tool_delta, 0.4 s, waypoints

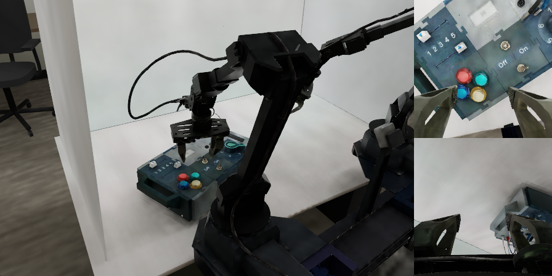R 258 473 954, -38 90 22, -33 9 -94, 68. L -27 508 726, -9 98 18, 96 4 27, 68. Camera 672, 0 53 85, 100 0 0

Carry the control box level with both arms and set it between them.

R487506510501503505458 L497485502502501492458
